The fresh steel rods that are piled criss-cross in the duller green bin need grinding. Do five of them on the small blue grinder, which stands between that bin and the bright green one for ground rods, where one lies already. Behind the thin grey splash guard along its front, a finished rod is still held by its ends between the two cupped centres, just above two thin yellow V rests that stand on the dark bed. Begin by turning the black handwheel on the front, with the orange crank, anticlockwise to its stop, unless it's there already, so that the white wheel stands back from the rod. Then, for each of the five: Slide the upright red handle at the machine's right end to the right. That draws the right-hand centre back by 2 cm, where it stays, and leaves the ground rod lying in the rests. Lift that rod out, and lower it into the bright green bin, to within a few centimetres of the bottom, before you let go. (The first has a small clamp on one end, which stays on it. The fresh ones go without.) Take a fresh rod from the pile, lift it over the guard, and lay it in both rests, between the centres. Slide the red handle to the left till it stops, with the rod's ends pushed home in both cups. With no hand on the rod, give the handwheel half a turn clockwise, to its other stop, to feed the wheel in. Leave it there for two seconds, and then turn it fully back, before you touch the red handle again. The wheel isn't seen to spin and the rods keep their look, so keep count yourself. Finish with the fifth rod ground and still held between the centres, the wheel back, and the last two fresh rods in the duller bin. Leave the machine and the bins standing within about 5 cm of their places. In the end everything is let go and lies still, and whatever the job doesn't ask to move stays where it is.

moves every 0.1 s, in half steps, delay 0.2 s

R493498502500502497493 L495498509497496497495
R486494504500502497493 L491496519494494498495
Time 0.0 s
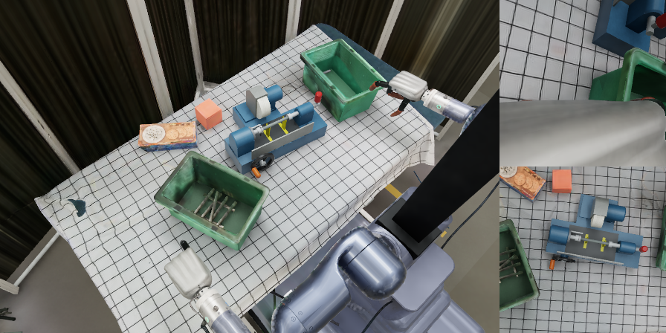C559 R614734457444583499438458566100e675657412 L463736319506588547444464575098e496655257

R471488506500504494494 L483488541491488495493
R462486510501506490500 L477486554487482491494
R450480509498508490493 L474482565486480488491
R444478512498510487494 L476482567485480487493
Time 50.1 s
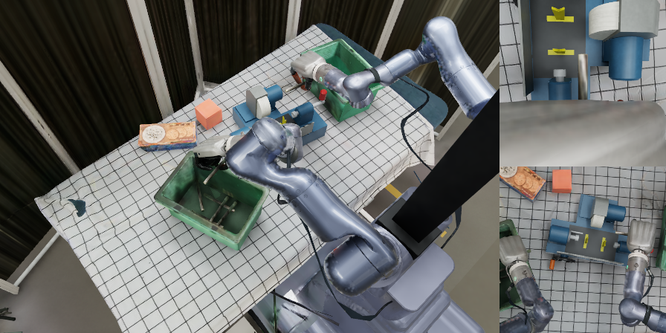C559 R545718463481598499451492587008e613647425 L479727389512599495421513560009e506629339

R533496545 L527496539506506508497
R548492561498502499497 L539498550509508508497
R528496538 L522498530506504505497
R528498538 L522498530505506507497
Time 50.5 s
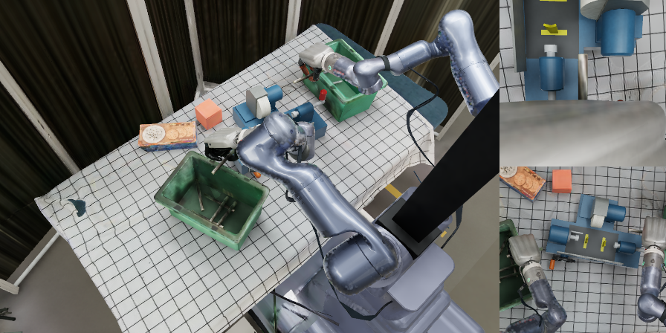C559 R552717472482598497450493587008e622644427 L485727397508600498424507564009e510632345

R537502546497500500497 L529496539506508508497
R551500563498502499497 L541498547506510508497
R531500538 L523498528505504504497
R529504536498502499497 L525498530505506504497e512518511
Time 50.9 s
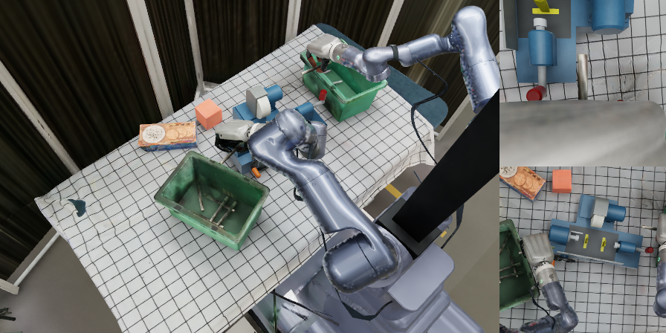C559 R559717481482598496450495587008e629643428 L491727404503600502427501568009e515635349

R537506546 L529498539505508507497e518524516
R552506562497502497497 L541500547506510505497
R531504538 L525498530505506504497
R528506535 L523500528505508504497
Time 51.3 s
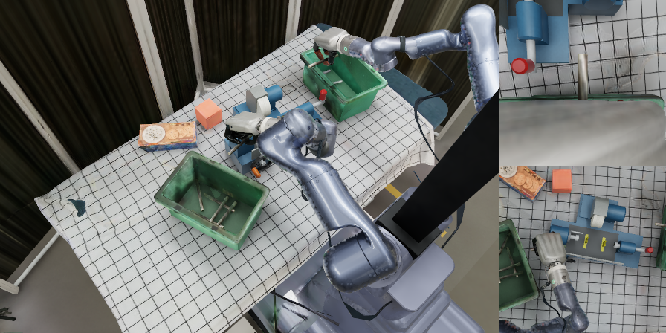C559 R565718489483598494451496587008e633642428 L496727411500600504430497571009e519639352

R537512543 L531502538505510507497
R555514559497502497497 L541502547506512508497
R532508536 L526502528505506504497
R527522527 L523504528505506504497
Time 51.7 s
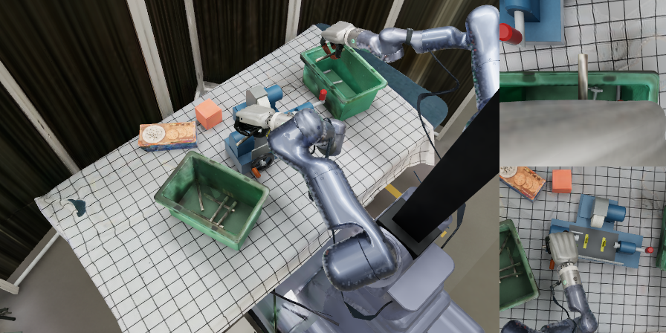C559 R573720499484598493450498587008e637643428 L504727419497600509436491576008e525642355

R532542528498500499497 L531506541506510505497
R545554534497502497497 L541508547506514505497
R531560516 L538508544505512507497
R521570500497500497497 L538510544505512507497
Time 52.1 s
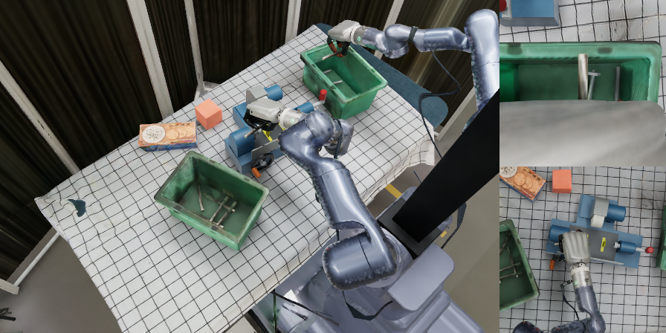C559 R580726505484598492451500587008e639648428 L511728427495599513441487580008e532647358

R511574491 L540512546506512505497
R504544495 L523506528505508504497
R505546494496500499497 L520510526505508504497
R505558491 L523516534505508504497
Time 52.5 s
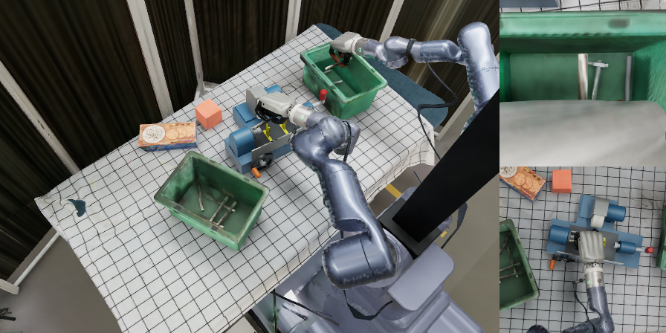C559 R583739504486598490451502587008e640658428 L518730435492598516448482584008e538653359

R506574484 L535524536505510504497
R504546490 L520514523503506503497
R503536497 L506518508
R503540500 L499522504
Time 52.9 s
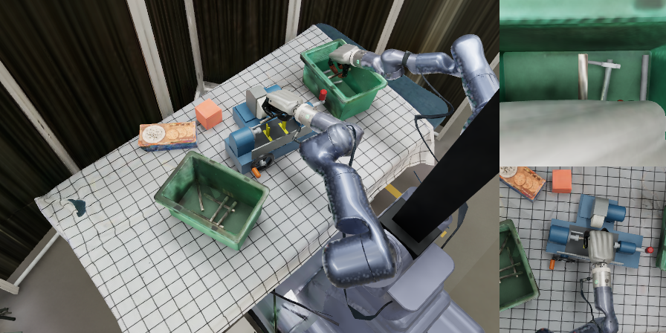C559 R584750502486598488451504587008e640666427 L523734441491598519453479586008e543659359

R502546494e487532494 L502528501
R500536497e486522495 L499522502
R501528498501498496497 L499516502
R500522497 L499512502
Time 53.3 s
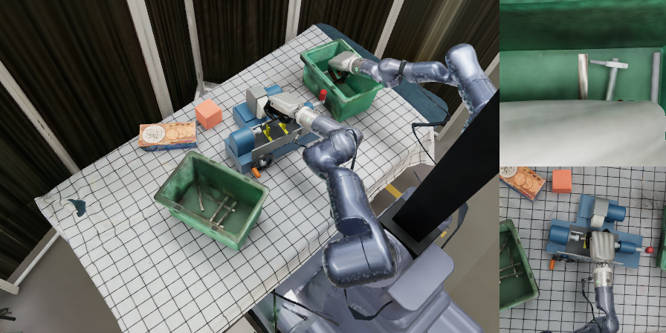C559 R585757503485598489452503587008e639672426 L523738442491598520453478586008e545664358

R497516497 L497510500
R498514499 L497510500
R498514499 L497510500
R500514500 L497510500
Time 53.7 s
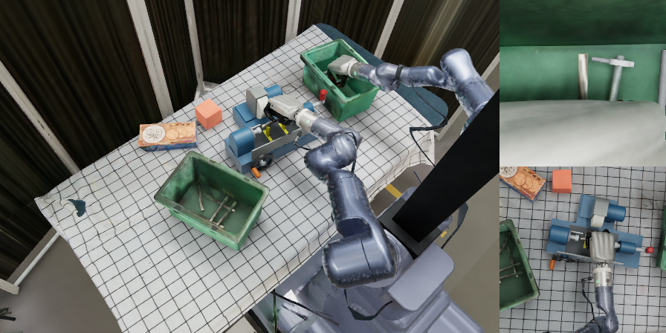C559 R585761502486598489451503587008e637675426 L524741442491598520453478586008e546666358

R500514500 L496508499
R498514499 L497508500
R498510499 L497504500
hold
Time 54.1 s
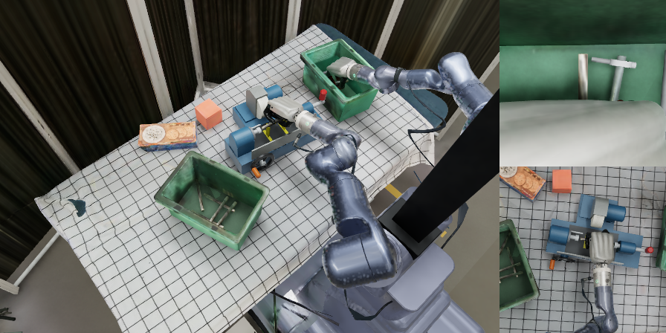C559 R585764502486598489451503587008e637677425 L524742442491598520453478586008e547668357

hold
hold
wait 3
R500500500500500500524 L500500500502502501528
R500500500500500500524 L500500500502502501528
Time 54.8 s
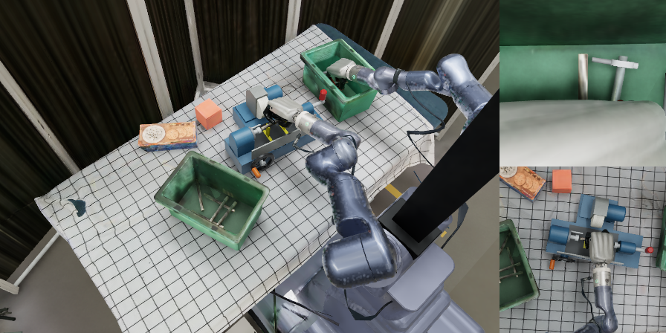C559 R585764502486598489451503587008e636678425 L523743442491598520453478586008e547669357

R500500500500500500512 L498500499500500500514
hold
hold
hold
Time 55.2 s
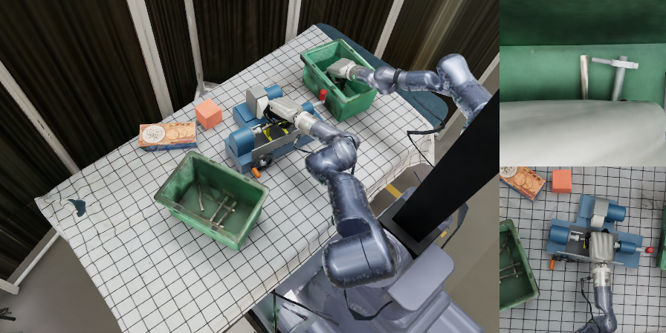C559 R585764502486598489451503587019e637677425 L523742442491597520454478586024e546668358

hold
R504488493 L497486497499502502500
R506478487 L494470492496504505500
R513458479498502496505 L492462485491512511500
R515442473497502495505 L497466479485518517500
R509454484 L499478486489514512500
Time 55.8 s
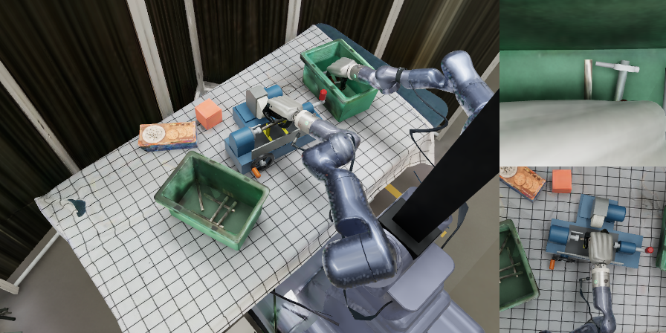C559 R585760499487598488451504587020e639673426 L523738440488598517458480589024e543663358

R501454487500500494505 L503486487491514511500
R493442483497500492505 L505490483485516514500
R489436488498502493500 L505490483485516514500
R492438485501502493507 L506490484487518512505
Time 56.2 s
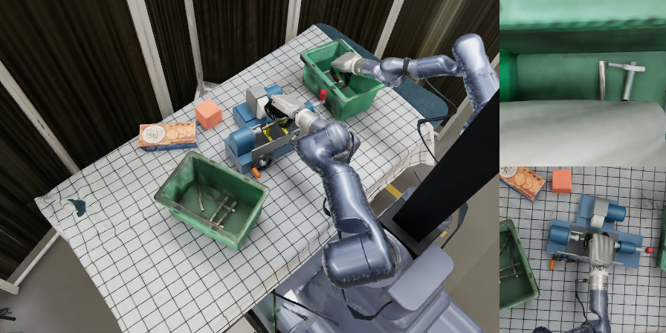C559 R585748495490599486451508587022e640660428 L523735436480598509470485594024e540654359

R487438478499500492506 L505492483485520514505
R485440481499500492500e471434496 L503492484488516514500
R481448473502502494507e473446495 L505494483488516514500
R476454460505502494507 L504494480487520515500
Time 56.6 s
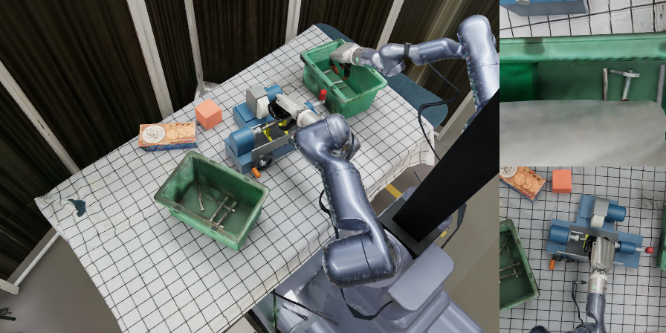C559 R582736492495599486452510587025e636647428 L523733432472596503483492598026e538648359

R476460460507500495505 L503494481487518512500
R472470456510500498506 L503498481485516514500
R468478448511498499506 L504498480487518515500
R464484447511496499500 L504500480488518514500
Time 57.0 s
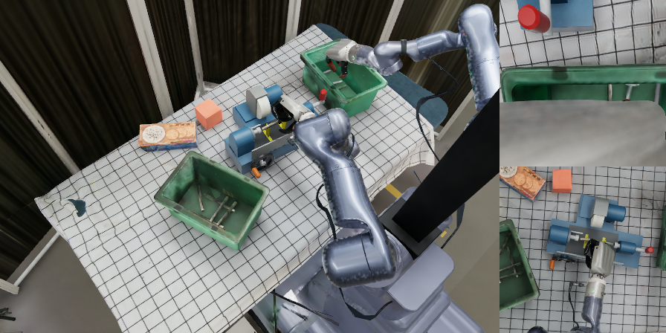C559 R577727484497600491454507589030e631640427 L524732428462592497496501600026e538644359

R465488446513498501506 L500500479488518514505
R464490441514498502506 L500502476487520515505
R465494443513496501505 L501502477487518512500
R468512451511496499505 L500506473485522514500
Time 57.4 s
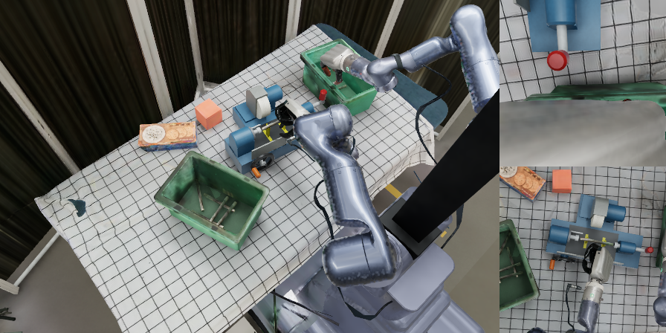C559 R569725472496600500453498588034e624642427 L524733424452588495509511599028e538640358

R471532454511498499505 L498508469483526520500
R485540468507498498500 L496512462482528521500
R498534487 L496512465483528520500
R504516501501502498485 L492514466482528521505
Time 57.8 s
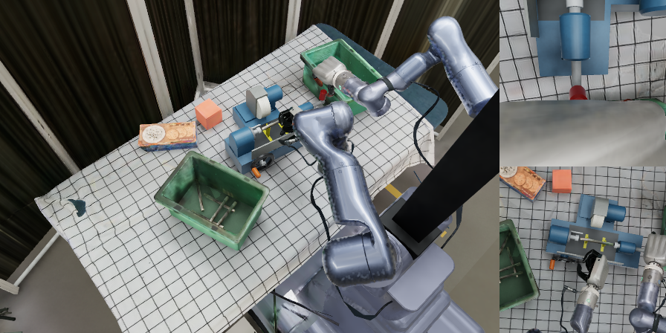C559 R563730463495600506451492587035e616649427 L524734417441580495524524594028e537637357

R504506501500502500485 L491518468482528521505
R503500500500500500486 L490522470484528521500
R503500500501500498492 L487524470484528521500
R501502498501500498492 L481530470482528521500
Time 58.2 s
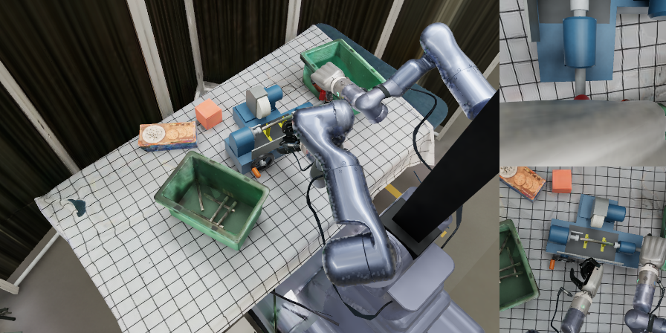C559 R563731463495600507451492587022e614652426 L523738411428570499537540584030e537636357

R501502498500500500492 L478534473483528520500
R494500495500500500492 L476540473484528521505e482526503
R487500491 L474542475484528521505
R479502487 L474544478484526521500
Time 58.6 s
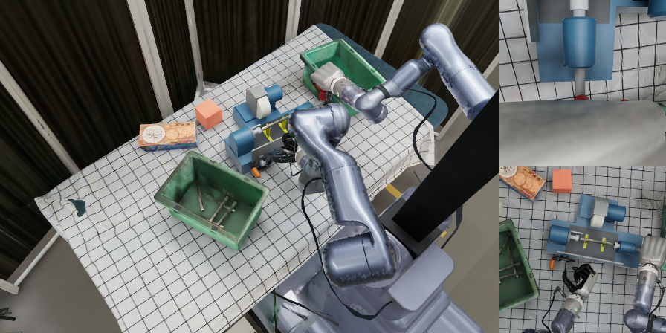C559 R563731463495600507451491587022e614652426 L519744406419558508546555569031e535640357

R478500486 L473542479486528522500
R481500488 L473538482487524518500
R485500490 L472530489489516512500
R488500492 L476522495492512509500
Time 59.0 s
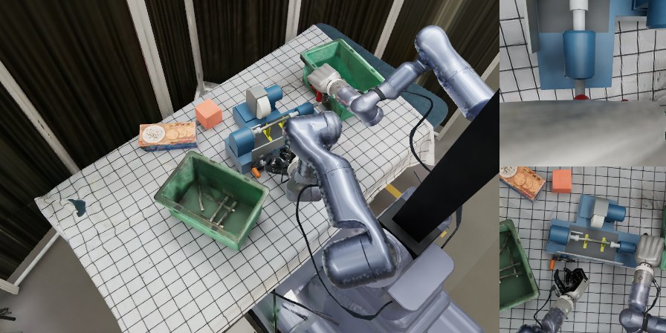C559 R559731461495600507451491587022e611653425 L514752402414548517549567556032e533645358

R488500492 L481520494495512509500
R488500492 L488512495496508505500
R488500492 L491508498
R488500492 L487506502500500503500
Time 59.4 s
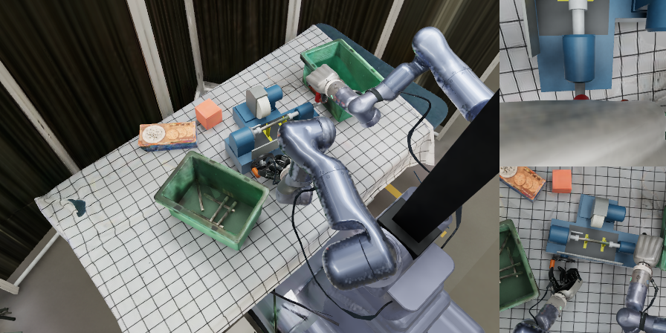C559 R559731461496600508452491587022e609653425 L510757400413544523549573547032e530648358

R488500492 L486508501
R488500492 L489508501499502502500
R488500492 L487508502
R488500492 L486508501
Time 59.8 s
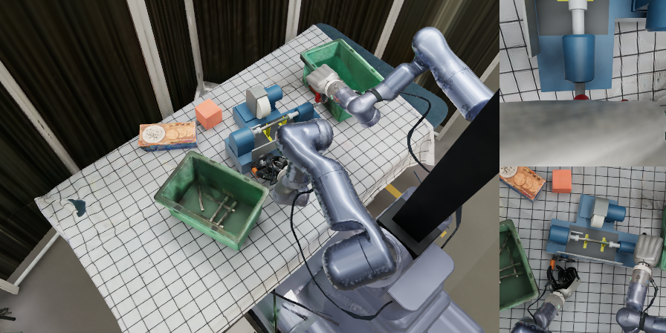C559 R559731461496600508452491587022e609653425 L508758401413543524549573547032e529650357

R488500492 L492504501
R488500492
R488500492
R488500492
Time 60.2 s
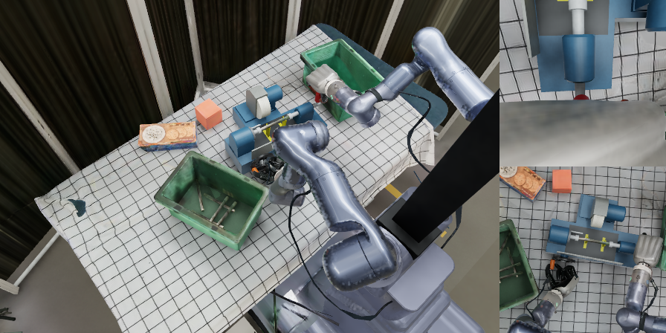C559 R559731461496600508452491587022e609653425 L506758401413543524549574547032e528650357

R488500492
R488500492
R488500492
R488500492
R488500492
R497500497499498502526 L500500500499500502485
R507500504499498502526 L500498500499500502485
R507500504499498502512 L499498502500500500486
R507500504 L499498502500500500492
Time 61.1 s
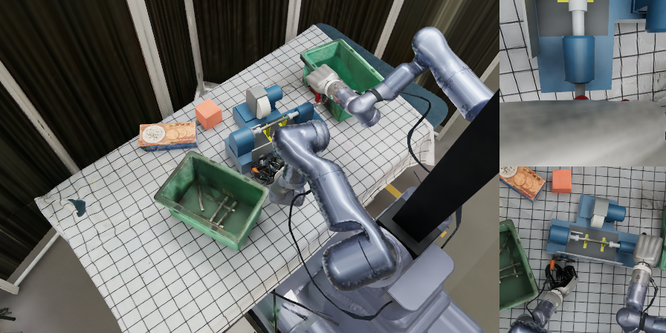C559 R558731460495600507451491587034e610653425 L506759401413543524549574546024e528650357

L500498500500500500493
L500498500500500500495
L500488500500500500488
L502480501500500500488
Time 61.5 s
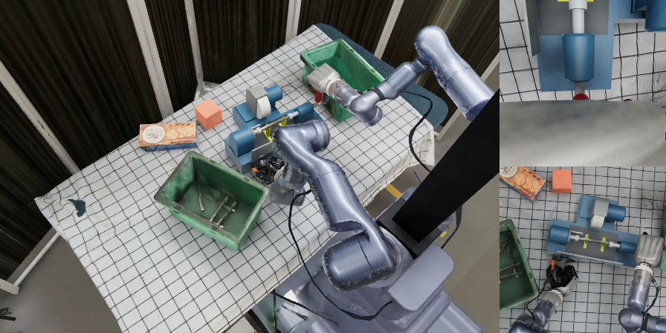C559 R559731461495600507452491587035e611653425 L506758401413543524549574546018e528649357

L509474505500500500488
L512470508
L521470513
L527472515
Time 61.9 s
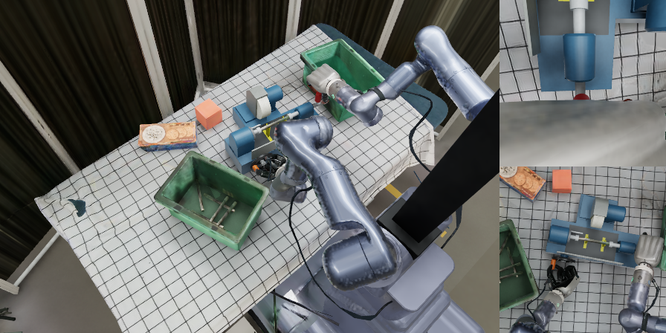C559 R559731461495600507451491587035e611653425 L507754402413542524549574546018e530646357

L534480519
L540486522
L543498524
L545508524
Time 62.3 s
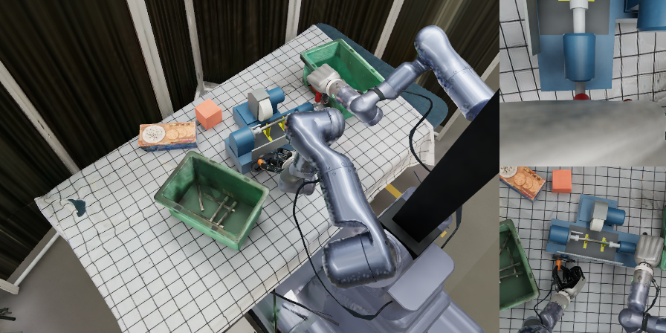C559 R559731461495600507451491587035e611653425 L512750404412542523548575546018e534641358

L538520520
L525524514
L515516508
L509516505
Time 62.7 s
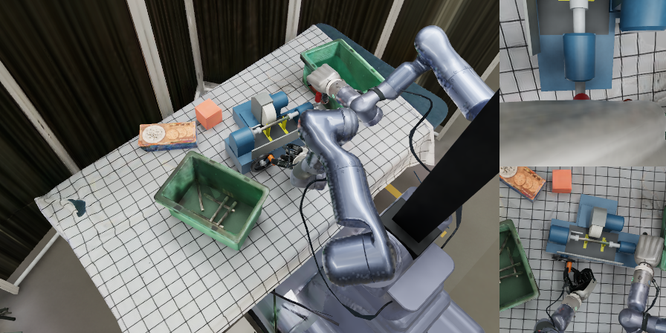C559 R559731461495600507451491587035e611653425 L521752409413543524549574547018e541643359

L507518504
L506518502
L504514501
L502512501
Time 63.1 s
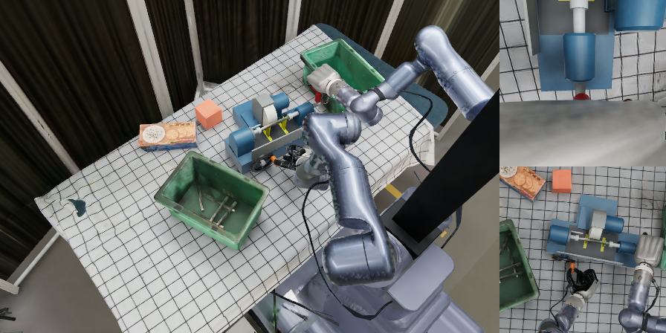C559 R559731461495600507451491587035e611653425 L522755410413543524549574546018e543646359

L502514501
L502514501
L500514500
L500508500
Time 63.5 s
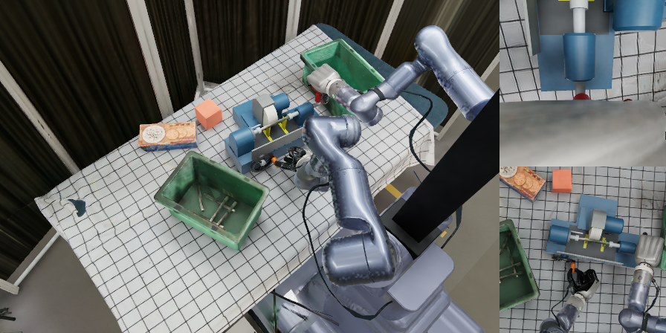C559 R559731461495600507451491587035e611653425 L523758410413543524549574546018e544649360

hold
hold
hold
hold
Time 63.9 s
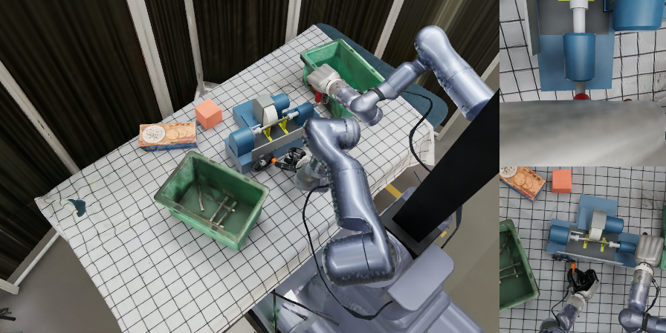C559 R559731461495600507451491587035e611653425 L523758410413543524549574546018e544650360

hold
hold
hold
hold
hold
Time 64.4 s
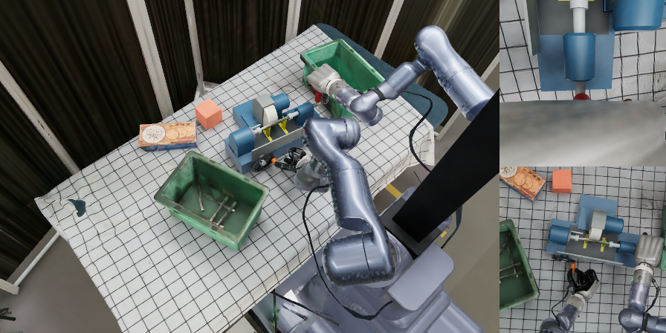C559 R559731461495600507451491587035e611653425 L523758410413543524549574546018e544650360

hold
hold
hold
hold
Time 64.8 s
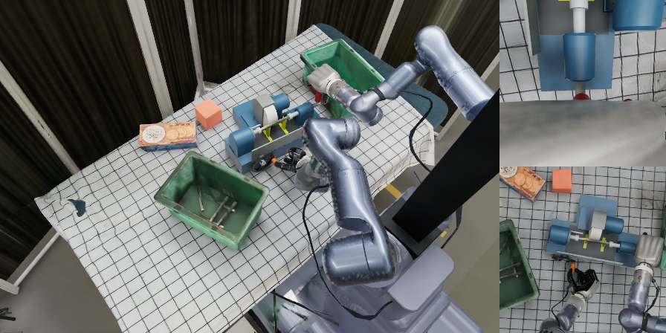C559 R559731461495600507451491587035e611653425 L523758410413543524549574546018e544650360

hold
hold
hold
hold
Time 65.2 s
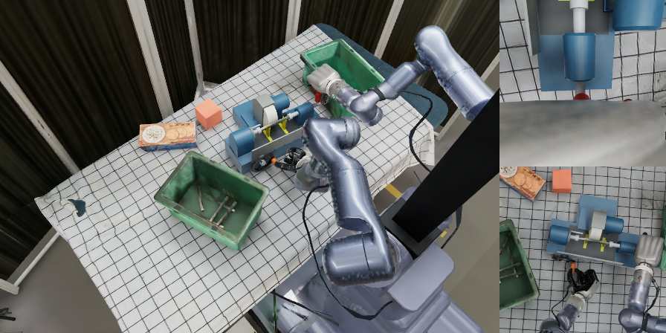C559 R559731461495600507451491587035e611653425 L523758410413543524549574546018e544650360

hold
hold
hold
hold
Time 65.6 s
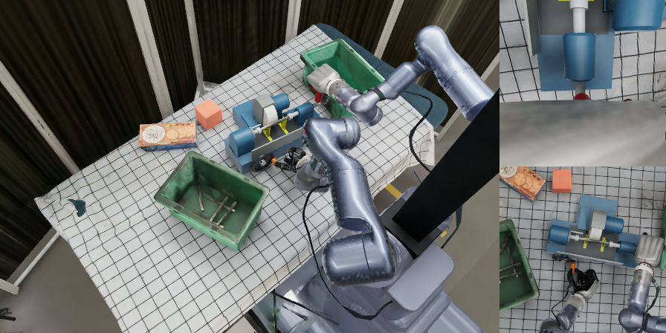C559 R559731461495600507451491587035e611653425 L523758410413543524549574546018e544650360

hold
L498490499
L497478497
L491470495
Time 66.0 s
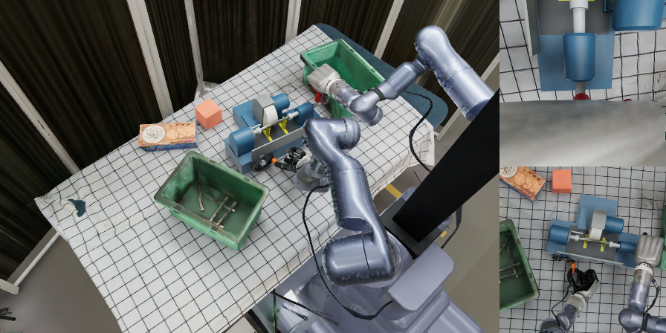C559 R559731461495600507451491587035e611653425 L523758410413543524549574546018e544649360

L488470492
L479472487
L473474485
L468482482
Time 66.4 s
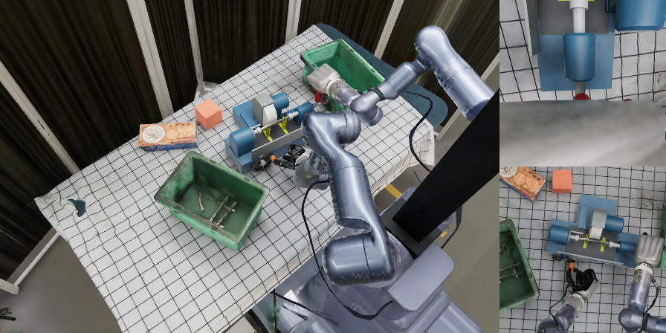C559 R559731461495600507451491587035e611653425 L520752409413543524549574546018e541644359

L463488478
L459498477
L457508476
L460520478
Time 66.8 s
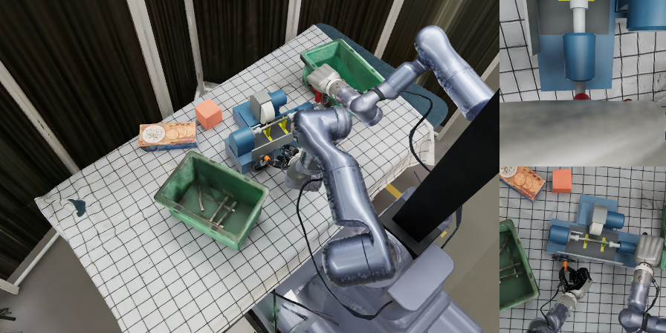C559 R559731461495600507451491587035e611653425 L514749406413543525549574546018e535641358

L468526482
L484516491
L491514495
L491518495
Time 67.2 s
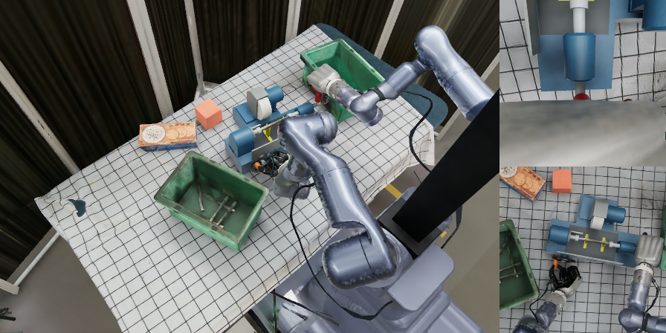C559 R559731461495600507451491587035e611653425 L508752402413542524549574546018e530644357

L493518496
L494514498
L497512497
L498512499
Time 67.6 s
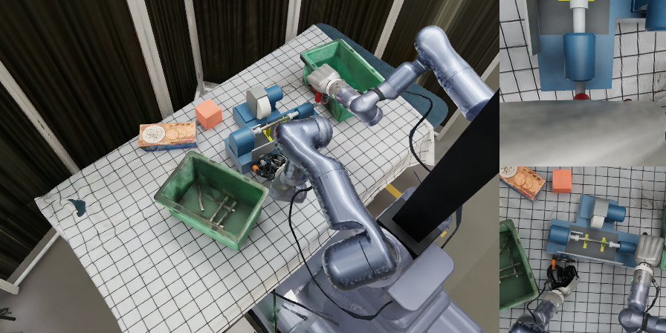C559 R559731461495600507451491587035e611653425 L507756401413543524549574546018e529647357

L498514499
L498514499
L500508500
hold
